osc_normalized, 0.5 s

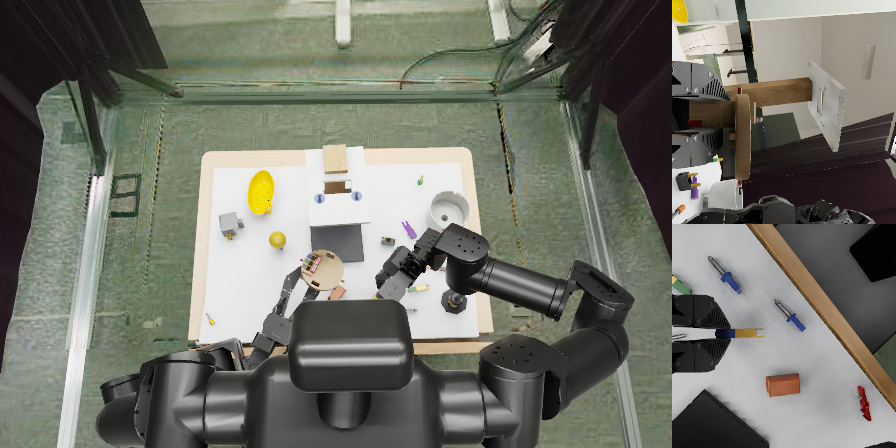R 285 -124 60, -10 22 -97, 66 75 10, 11. L 301 66 153, 87 -47 16, -46 -88 -12, 28. Camera 3 16 1334, 34 -1 -94, -2 -100 1

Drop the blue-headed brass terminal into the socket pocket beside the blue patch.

[0.089, -0.055, 0.256, 0.142, -0.471, 0.289, 1.00, 0.000, 0.000, 0.000, 0.000, 0.000, 0.000, 0.74]
